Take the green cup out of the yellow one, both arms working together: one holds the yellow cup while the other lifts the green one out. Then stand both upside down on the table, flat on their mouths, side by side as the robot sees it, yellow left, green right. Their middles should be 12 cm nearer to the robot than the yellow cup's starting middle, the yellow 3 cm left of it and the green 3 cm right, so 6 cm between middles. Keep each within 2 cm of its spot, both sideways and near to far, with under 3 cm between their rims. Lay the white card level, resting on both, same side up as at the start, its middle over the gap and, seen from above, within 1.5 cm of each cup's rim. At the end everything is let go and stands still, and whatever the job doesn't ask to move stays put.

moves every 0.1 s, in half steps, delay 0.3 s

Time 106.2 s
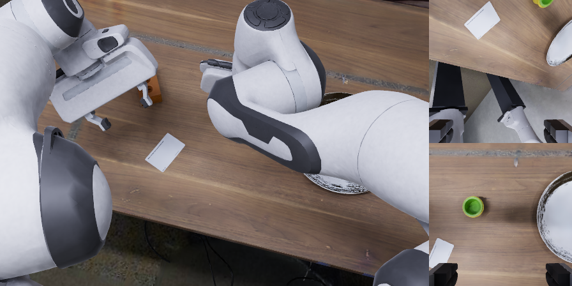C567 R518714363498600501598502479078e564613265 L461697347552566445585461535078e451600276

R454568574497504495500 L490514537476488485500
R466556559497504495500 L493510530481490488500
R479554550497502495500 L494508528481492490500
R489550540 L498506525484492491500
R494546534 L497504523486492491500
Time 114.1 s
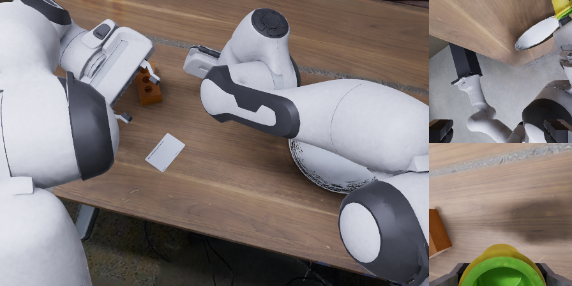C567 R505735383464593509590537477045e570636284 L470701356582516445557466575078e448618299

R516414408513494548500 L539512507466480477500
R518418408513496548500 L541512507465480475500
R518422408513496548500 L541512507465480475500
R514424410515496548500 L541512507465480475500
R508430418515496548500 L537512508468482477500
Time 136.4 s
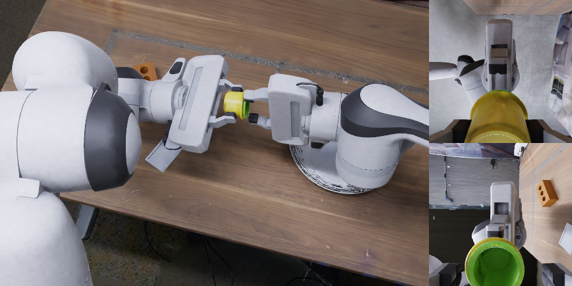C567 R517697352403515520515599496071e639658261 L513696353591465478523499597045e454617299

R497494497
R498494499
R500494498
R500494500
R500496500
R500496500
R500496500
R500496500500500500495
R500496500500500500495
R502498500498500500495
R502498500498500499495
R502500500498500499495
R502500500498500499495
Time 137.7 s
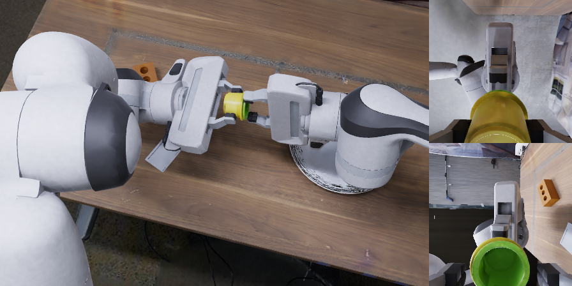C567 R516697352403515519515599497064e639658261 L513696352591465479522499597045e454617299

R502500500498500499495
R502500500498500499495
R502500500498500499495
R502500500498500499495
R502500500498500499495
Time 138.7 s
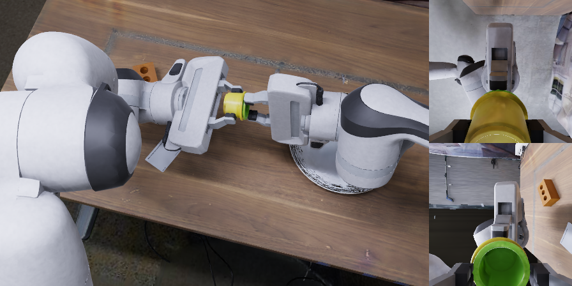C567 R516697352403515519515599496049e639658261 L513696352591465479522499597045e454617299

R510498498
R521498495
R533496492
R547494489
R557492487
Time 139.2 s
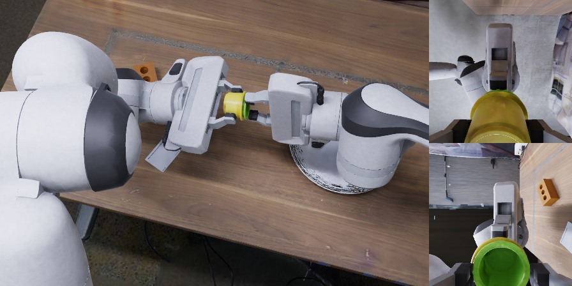C567 R517696352403515519515599496049e639657259 L513696352591465479522499597045e454617299

R564490483
R568488482
R548494485502500501500 L488506503501500506500
R524498490503500505500 L479510505503500512500
R504502493504500507500 L469520507506500525500
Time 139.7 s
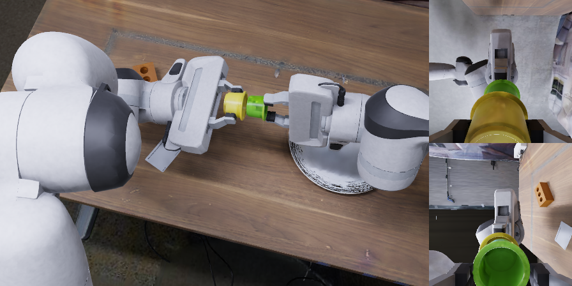C567 R528695350403515519514599496049e643655253 L513696352591465479522499597045e454616298

R493504497505500511500 L463526509509500539500
R490504500507500513500 L463530509511500547500
R493506504508502517500 L466530506510500551500
R495508503508502519500 L472532502508500552500
R497510505508502519500 L476536502508500552500
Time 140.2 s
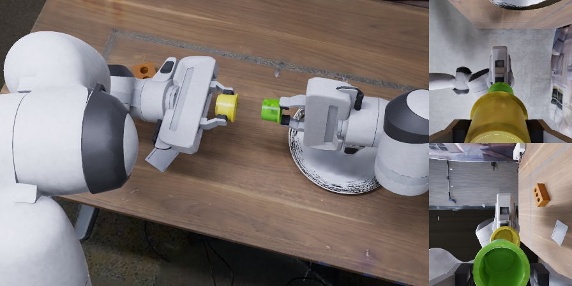C567 R532694348403514519513599495049e646655248 L508701353596482478522498597045e454614296

R497510505509502521500 L480538501506500552500
R499508506509502521500 L481542498506500552500
R499508506509502521500 L483544498506500552500
R500508508509504521500 L483544498508500552500
R500508508509504521500e505554503 L485546497508498552500
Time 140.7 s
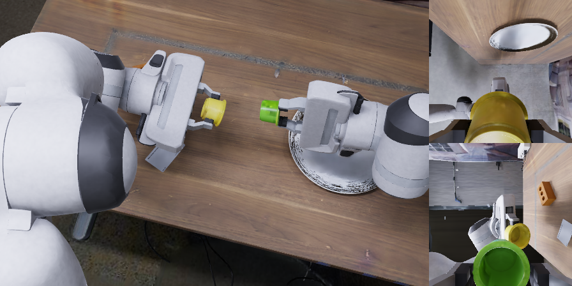C567 R531695348402507519506600496049e647660248 L502708354596516478523497597045e455608289

R498508509509504521500e503548503 L485546497508498552500
R498508509509504521500 L485546497506498552500
R498508511509504521500 L485546497506498552500
R501508512509504521500 L487546497506496552500
R501508512507504521500e499540506 L487548497508496552500
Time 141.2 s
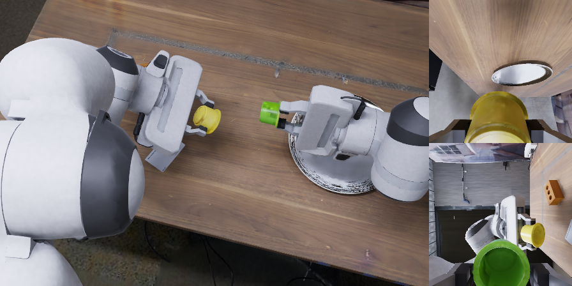C567 R531696347402499520499600498049e648666248 L498718354585548480524497597045e458604283

R501510512507504521500e498536509 L489548496508496552500
R501510512507504521500 L489548496508496552500
R499510513506504519500 L489548498508496552500
R497510513506504519500 L492548500508496552500
R497510513507506521500e495528513 L492550500510496551500
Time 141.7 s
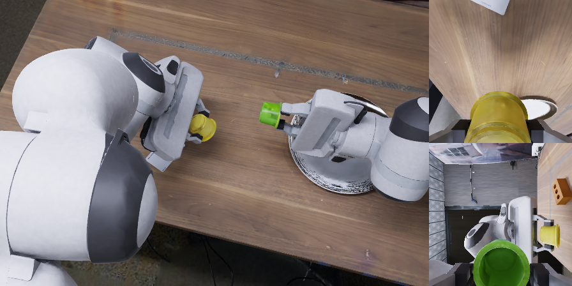C567 R531697347402491520491600500049e648669248 L496727354564575485525498597045e462603279

R497512513507506521500e493524514 L494552499510494551500
R497514513506506519500 L494554501510494553500
R495514513506504517500 L493558504508494554500
R493514514506504517500 L495574505505494540500
R491512516506506515500e488508521 L497582507504494526500
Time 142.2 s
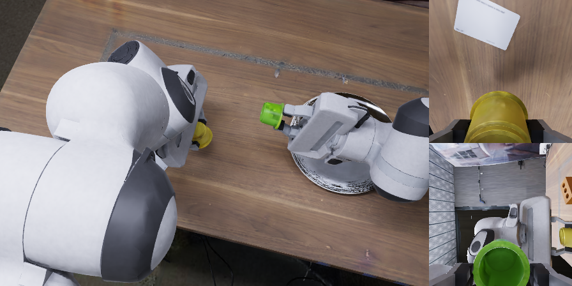C567 R532697347404483520483598502049e648671248 L493735353536593492525498597045e467603278

R491512516506506515500e487500524 L496586507502494516500
R491514516505506511500 L494580508501494512500
R491516514505504505500 L500568510499494506500
R493514514 L509558514499494502500
R493512512e487470524 L512550516
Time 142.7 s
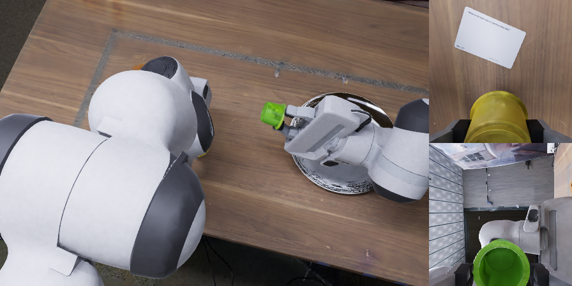C567 R532697347406475521475597504049e648672248 L492745352519598495525500597045e473606282

R494512512e485464524 L512540518
R492514510 L510536516
R492516510 L510536516
R492514510 L510536516
R492514510e487472522 L509538514
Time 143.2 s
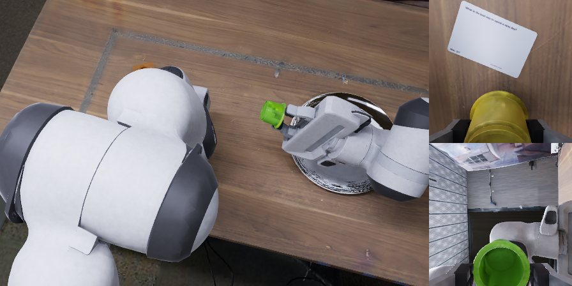C567 R532697347406473521473596504049e648671249 L491751352516599495525501597045e476610286

R494514510e487472522 L509540514
R494516512 L509534514
R493516512 L509530514
R493514512 L509524514
R492514510 L511520514
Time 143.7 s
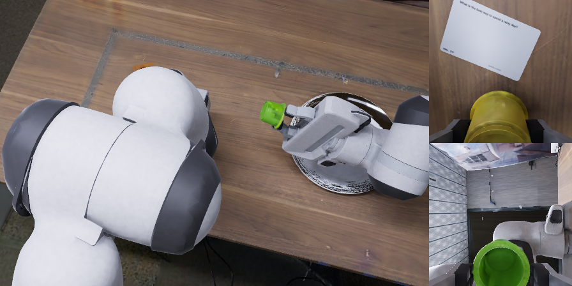C567 R532697347406473521474596504049e647668250 L491754352516599495525501597045e477612288

R492514510 L511520512
R494514510 L511520512
R494514510 L509520512
R494514510 L509520512
R492514510 L509520512
R493512512 L509518510
R494512510 L506514507
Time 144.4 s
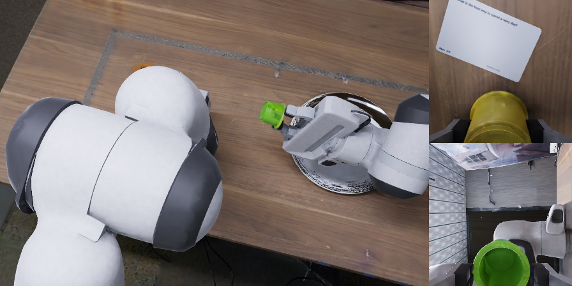C567 R532697347406474521474597504049e647666251 L492755352517598495525501597045e477613289

R494508510 L503508505
R496508507 L503502503
R496508507
R496508507
R496508507
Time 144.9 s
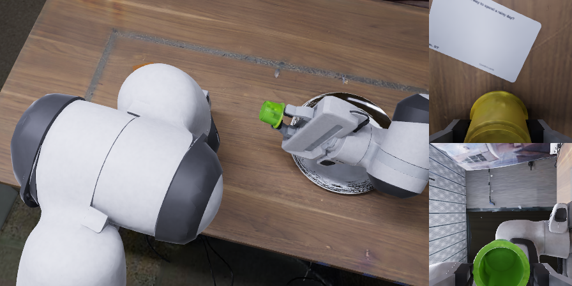C567 R532698348406474521474596505049e646666251 L492757354518598495523501597045e477614291

R496508507
R495508505
R497506503
hold
hold
hold
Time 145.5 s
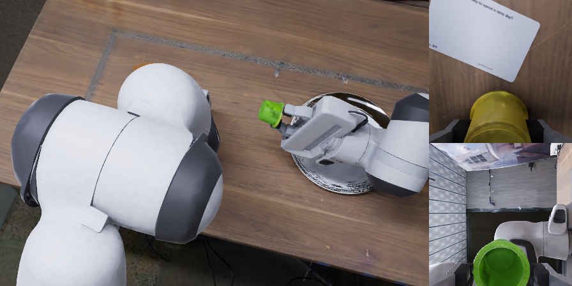C567 R531699349406474522474596506049e646666252 L493757354518598495523500597045e477614291

hold
L500502498500500500534
L500502498500500500534
L500500500500500502522
L499496502
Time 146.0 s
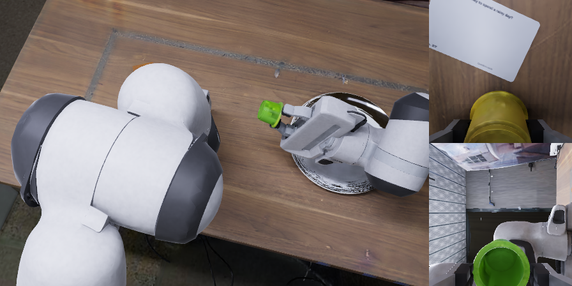C567 R531699349406474522475597506049e645665252 L493757354518598495523501597057e477614291

L499472502
L499450502
L500416500500500492500
L501388498496500484500
L504374489491500471500
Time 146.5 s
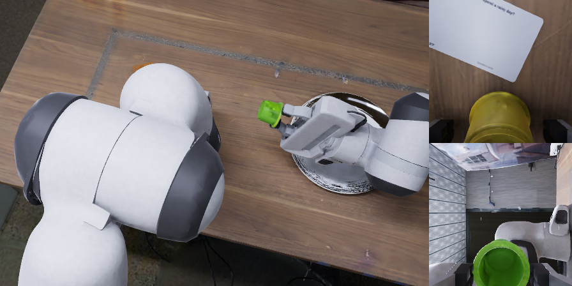C567 R531699349406474522475597506049e645665252 L493757354518598496523500597077e477614290

L500372482487502460500
L499376478485502454500
L500382475486502450500
L511386475488502449500
L517390477488502447500
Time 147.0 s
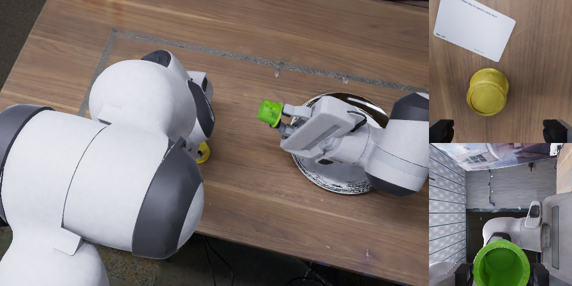C567 R531699349406474522475597506049e645665252 L495741357534594493523500597077e470607284

L524390478488502447500
L527392482488502447500
L527392485488502449500
L527394485488502449500
L528394487488504449500
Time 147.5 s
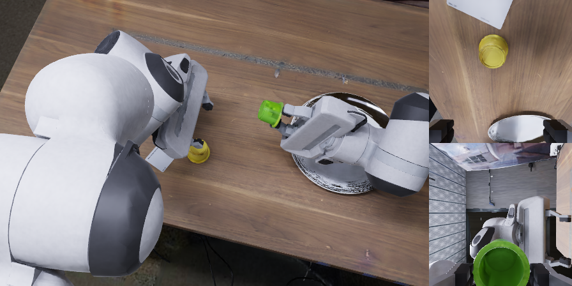C567 R531699349406474522475597506049e645665252 L498723356562577487522499598077e462602277

L527394485486504450500
L529396485486504448500
L531398485488504447500
L541410480488502449500
L550422478488504449500
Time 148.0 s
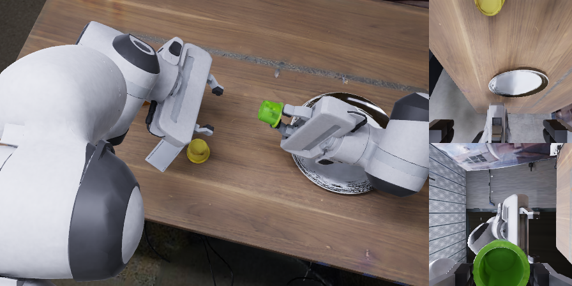C567 R531699348406474522475597506049e645665252 L504707356583553482522499598077e458600275

L540448478490504465500
L522468480493504479500
L507482484495504489500
L499484486496504493500
L497486486497504495500
